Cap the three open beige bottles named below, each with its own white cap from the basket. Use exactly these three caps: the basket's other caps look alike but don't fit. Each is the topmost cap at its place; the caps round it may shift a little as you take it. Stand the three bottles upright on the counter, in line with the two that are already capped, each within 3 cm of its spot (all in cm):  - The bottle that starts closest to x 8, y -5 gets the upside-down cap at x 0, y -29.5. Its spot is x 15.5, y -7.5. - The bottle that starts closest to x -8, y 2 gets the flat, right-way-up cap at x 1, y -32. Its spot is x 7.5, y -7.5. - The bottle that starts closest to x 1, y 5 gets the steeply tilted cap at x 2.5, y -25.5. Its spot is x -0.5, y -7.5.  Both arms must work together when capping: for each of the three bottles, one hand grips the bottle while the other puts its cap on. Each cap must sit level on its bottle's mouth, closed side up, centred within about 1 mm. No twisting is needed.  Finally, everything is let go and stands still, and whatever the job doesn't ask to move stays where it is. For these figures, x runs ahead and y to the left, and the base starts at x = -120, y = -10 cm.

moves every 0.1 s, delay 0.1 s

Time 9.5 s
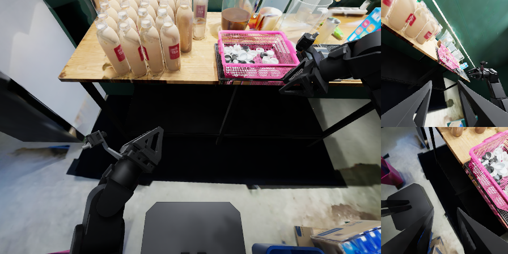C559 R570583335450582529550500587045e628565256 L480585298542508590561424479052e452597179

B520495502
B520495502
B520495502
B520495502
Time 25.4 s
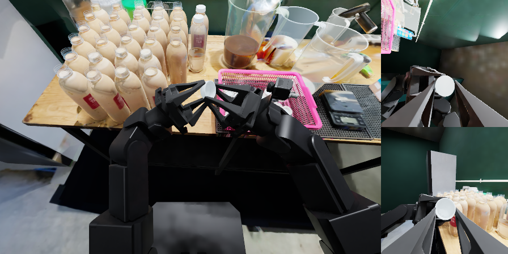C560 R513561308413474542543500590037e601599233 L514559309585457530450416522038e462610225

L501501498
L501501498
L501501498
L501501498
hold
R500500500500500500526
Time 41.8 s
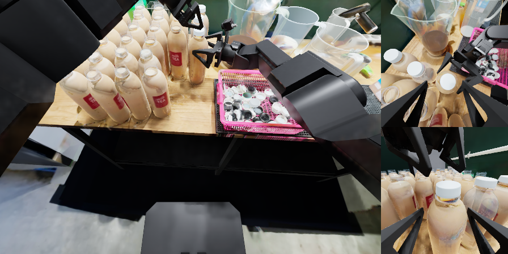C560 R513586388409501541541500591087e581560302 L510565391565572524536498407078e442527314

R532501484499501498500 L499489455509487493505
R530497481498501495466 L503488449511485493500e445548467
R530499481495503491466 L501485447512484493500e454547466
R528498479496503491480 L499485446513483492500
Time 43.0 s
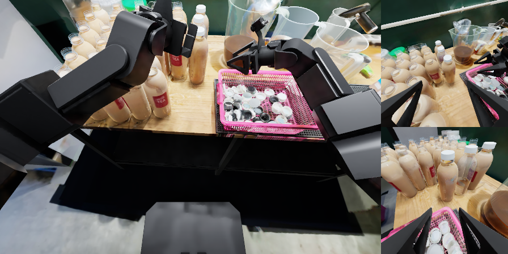C560 R540586369423545544552505585053e607573279 L496556357530539587592512463090e415562292

R521503479493502488500 L506506457506488494500e523534490
R521503479494502488500 L503513457504488494500
R520503479494502489500 L501513459505488494500
R519505478493502489500 L499516463505487495500
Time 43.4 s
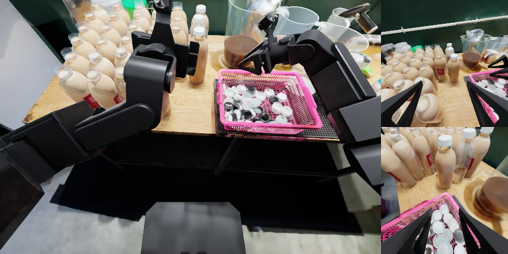C560 R549585363433561543557504582053e613571275 L492556342510525596599509488090e423574287

R520506479493502488500 L500521466503486495500
R519507479493501488500 L500525474503485496500e539558449
R519508480493502488500 L499527482503483497500e543557440
R519512481492502489500 L496533487500480497500
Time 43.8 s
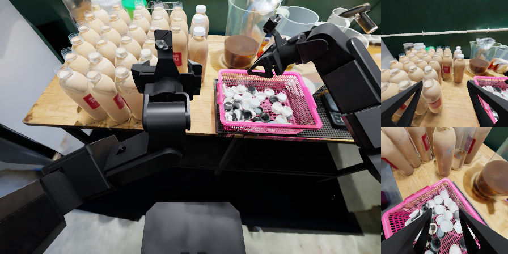C560 R556586357446575539560503580053e618568272 L491561330490513599599503510090e434590275

R517516480492501489500 L498530494501481500500
R517527483492502488500 L499529499503480501500e545525459
R515534484492502488500e512490495 L501535500501480502500e548521459
R513542487493502489500e510491497 L502540500499480501500
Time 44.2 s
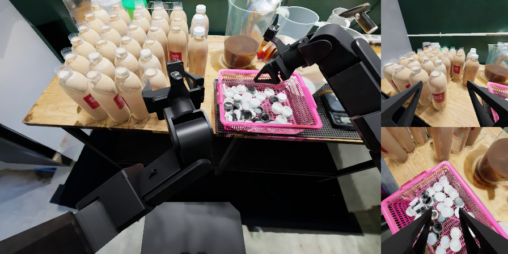C560 R562591351458585532563502578053e621566271 L490569326463506593593500537090e450603258

R514540489494501490500 L502534504500483503500
R510527494496502494500 L502525505499488503500
R509524498497502497500 L502526502499488502500
R506525497497501499500e502499499 L500523501501486502500
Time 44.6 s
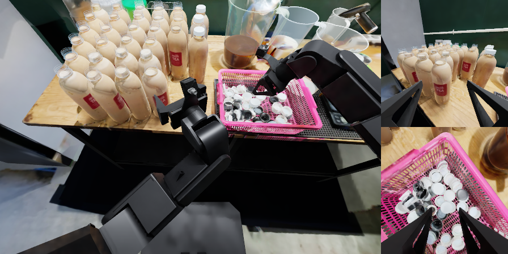C560 R564601349467590529564499577053e623564270 L490578327444502583583499556090e464606252

R505527495496502498500e502498499 L503526503498488502500
R506520495497501497500 L500519505498493502500
R510512498 L495512507499496502500
R511511499 L493505508500497501500
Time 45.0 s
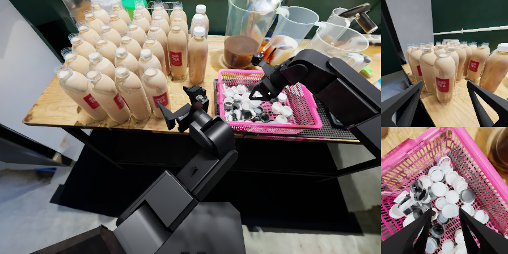C560 R563607348467590527564500577053e623564271 L490585327433500574574500567090e472605251

R511511498498502498500 L494503509500497501500
R510511498498502498500 L494500509
R509510497 L494498510
R509510497 L493498509
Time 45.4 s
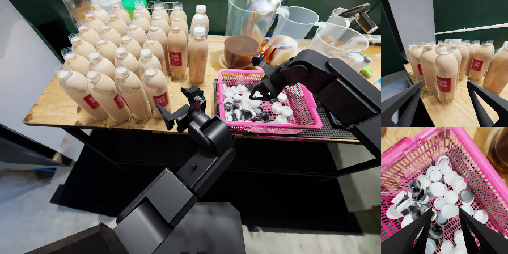C560 R563607349467590527564500577053e623564271 L489588329431501572572501569090e471605252

R508510497e505495499 L492497509
R508510497e505495499 L494497507
R509506498 L497498505
R504500500 L498498504
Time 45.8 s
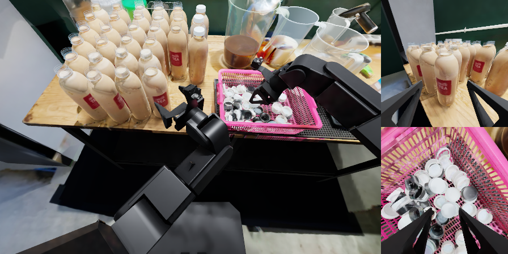C560 R565611347469591526564500577053e623563271 L487587330431500572572501569090e470604254

L498498505
L498498505
L498497505
L498498503
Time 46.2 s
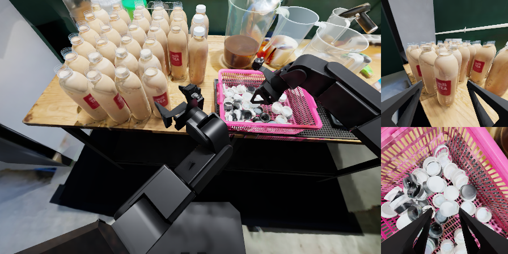C560 R566611347469592526565500576053e624563270 L487587331431500572572501569090e470604254

hold
hold
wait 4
R500506501 L490500512
R501512502 L481500523500499500500
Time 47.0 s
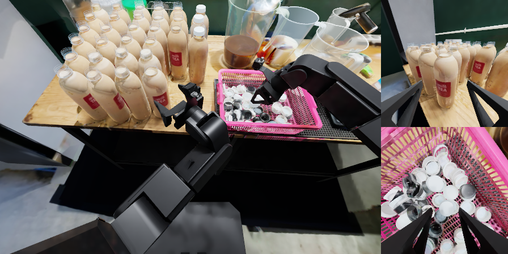C560 R566611348469592526565500576053e624563270 L486587332431501572572501569090e469604256

R501514502500500501500 L480496524
R500517501 L482498522
R498519499 L482502521
R496519497 L482499518
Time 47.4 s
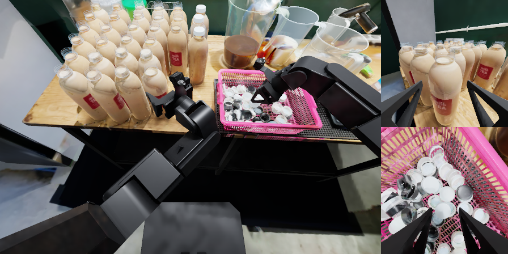C560 R567613350468590529565499576053e624563270 L478587341430501571571500570090e462600265

R496518496 L487497513e490495511
R493513496 L498501504e500500501
R492510497 L502501499
R491509497 L504500498
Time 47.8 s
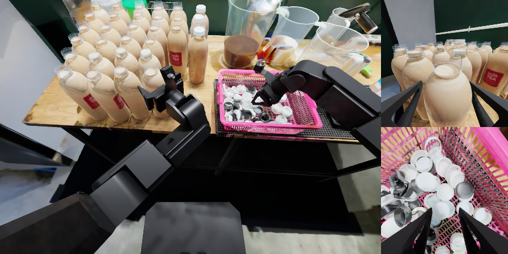C560 R568615350469591529566499575053e624563270 L472587346429499571571501571090e456598270

R491509497 L504500498
R491508497 L503500498
R491508497 L503501498
R492508497 L503501498
R495507497 L502501498
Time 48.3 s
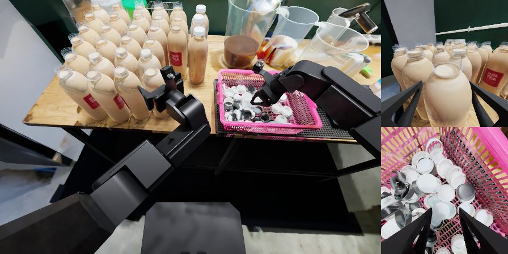C560 R567616350469591528565499576053e623564270 L472587346429499571571501571090e456598270

R497507496498499500471 L502501499500500499460
R498507496498499500471 L502501499500500499460
R500506498499501500483 L501501499500500499473
R501507496 L501501500500500499479
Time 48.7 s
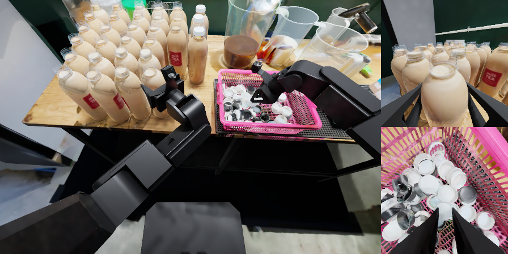C560 R566616350468590529565499576025e623564271 L473587346430499571571501570071e456598270

R500507495 L501500500500500499479
R500507495 L501501500500500499480
R500506496
R500494495 L501489500
R500481496 L501479499
R502468497500495502500 L509476500503506499490
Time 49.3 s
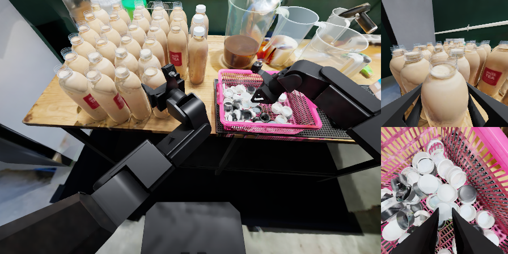C560 R566616349469591527565500576025e623564271 L473587346430501571571503570071e457598269

R503454502504492505500 L518479502505512498490
R511453509506495503500 L520477505506513501490e493497506
R514447512507495503500 L515476511506513502490e491494511
R509444510507493505500 L514477512507513500490
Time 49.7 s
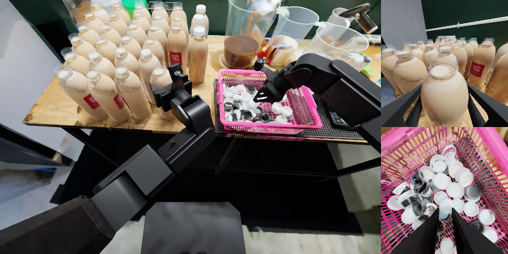C560 R565609345463591520557506582025e625561271 L480586347440506580580503560071e456599268

R511449511507495504500 L514478512507512501490
R508448513507495505500 L513475517507512502490e487489518
R502447512507493506500 L514477519507514501490e489492512
R503452515507495505500 L511476516507512500490
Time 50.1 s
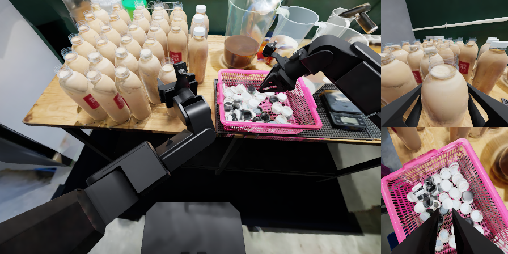C560 R564596346454587517546507588025e627555273 L487587351455507589589502545071e453596272

R498455518506495505500e502475514 L511476517507512501490
R489458518505493506500e497474519 L514477520507514501490e490495506
R489462517505494504500 L512476518507512501490e494498503
R483468518505494505500 L507480515506510498490
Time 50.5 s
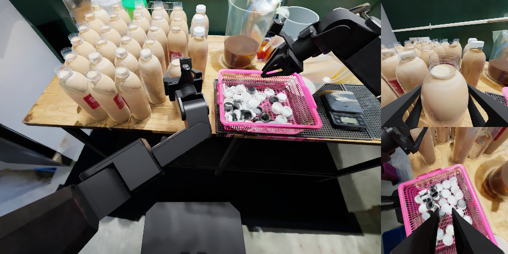C560 R562583350447583516537506593025e626549278 L494586357473505596596504527071e449595274

R472472518504492506500 L512484516505513498490
R472472519504494506500 L509481513506511499490
R473471520505494506500e484483524 L507478516506510499490
R474472520504493506500e483480524 L508479521506512499490
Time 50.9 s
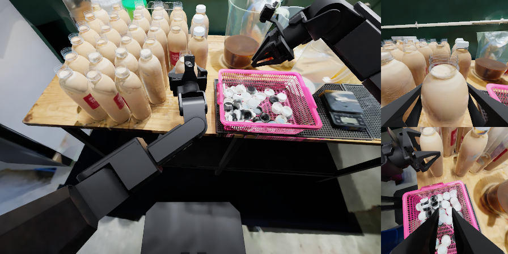C560 R552578354440579512526506596025e620547286 L501587361490506599600501510071e448594274

R477474519504494504500 L507478520506510499490
R472473519504495506500 L506480519506510500490
R472474518504494506500 L509480523506513500490
R476474518503495505500 L504479522505510501490
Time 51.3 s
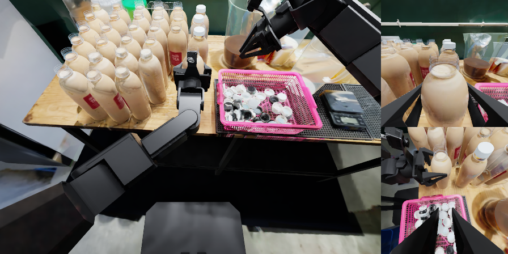C560 R542574359435576507516505599025e612543294 L508587366509505599600499491071e445593276

R473470519504494506500 L495483516505503501490
R473471520504493506500 L492486511505499500490
R475474519503495506500 L492488509505499500490
R471476517503496506500 L492492508504499500490
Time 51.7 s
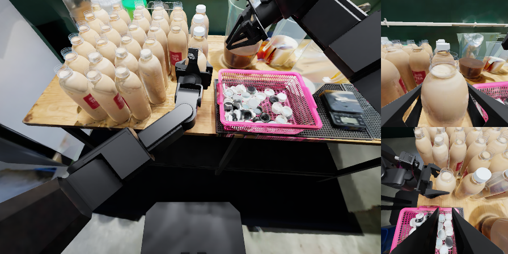C560 R531569364431572501505504600025e601540302 L510587369516504599599500484071e443591278

R473481515503496505500 L491496507504499500490
R480482512503498504500 L492497506503498500490
R482484509503499503500 L492499505
R487487508504500502500 L493502505
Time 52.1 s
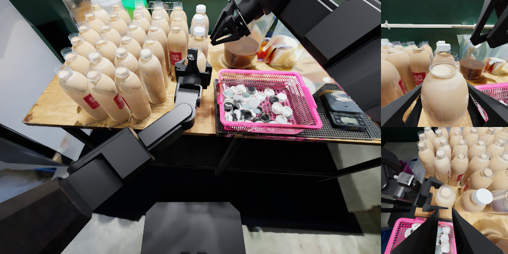C560 R520569366428569496498504600025e591538307 L510587370516502599599500484071e443591278

R484485507503500503500 L494502504
R487483504503499504500 L494501503
R491485505503499503500 L494501503
R494487506503500502500e498491503 L494500503
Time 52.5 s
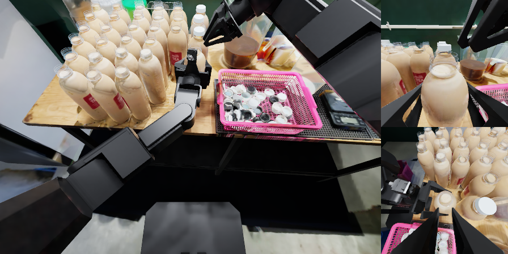C560 R515570367427569495497503600025e587539309 L509587370515501599599501485071e444591278

R492487505502501503500 L494500503
R492486504503500501500 L494500503
R491486504504499501500 L494500503
R489486503503499502500 L496500502
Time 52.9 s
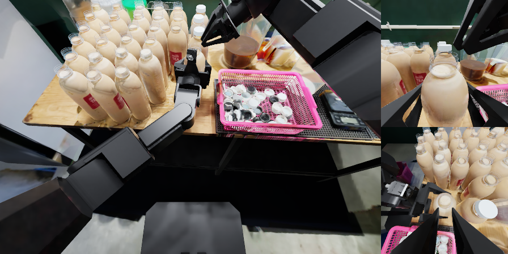C560 R513570367426568496497503600025e586539309 L509587371515500599599500485071e444591278

R491485504503500503500 L497500501
R495485505503500503500 L497500501
R499486504 L497500501
R499485505
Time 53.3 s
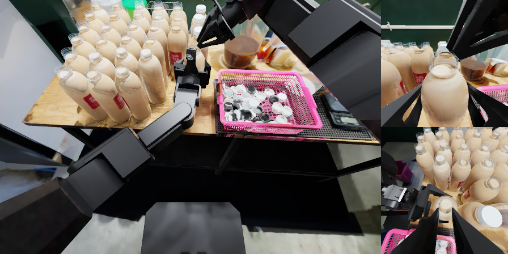C560 R511571367427568495496503600025e584539310 L509587371515500599599500485071e443591278

R499484504
R499484505
R499484504502500502500
R499487504
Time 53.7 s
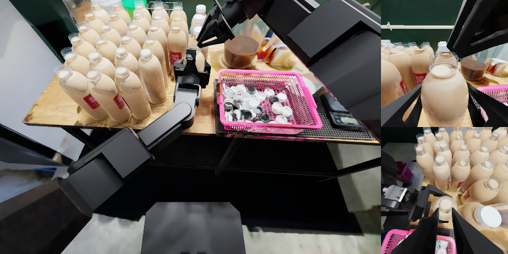C560 R510570367426567496496502600025e584539310 L509587371515500599599500485071e443591278

R500490503
R500495502
R500498500
hold
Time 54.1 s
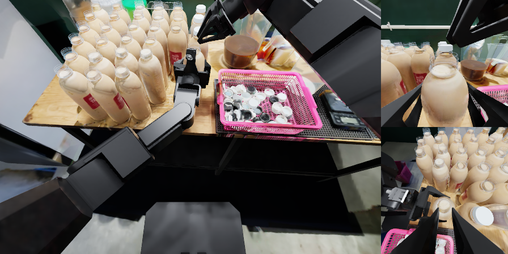C560 R511568368426567497496501600025e584538310 L508587371515500599599500485071e443591278

hold
hold
hold
R515499496500504498529
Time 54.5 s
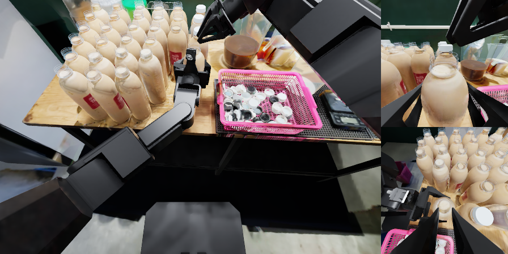C560 R510568368426567497496501600025e585538310 L508587371515500599599500485071e443591278

R529498493499508496529
R540500487500507494517
R546511485498508493500
R540513482498507494500
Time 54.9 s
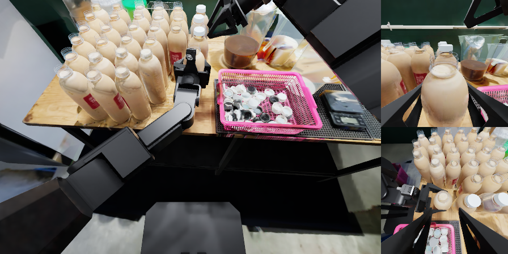C560 R520563368428570505508501600052e595538306 L508587371515500599599500485071e443591278

R535511482499507494500
R536513482498508494500
R537517481498509494500
R536520481498509494500
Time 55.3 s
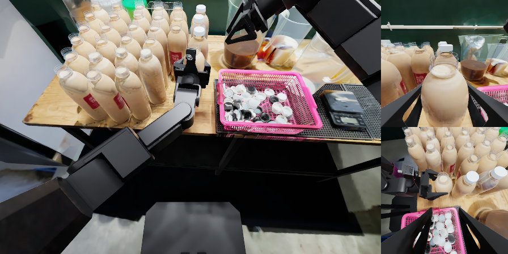C560 R533565364435575512521503598052e608540298 L508587371515500599599500485071e443591278

R534524480497508493500
R533527481497509492500
R531527482498509492500e526502476
R532528481498509493500e526502475
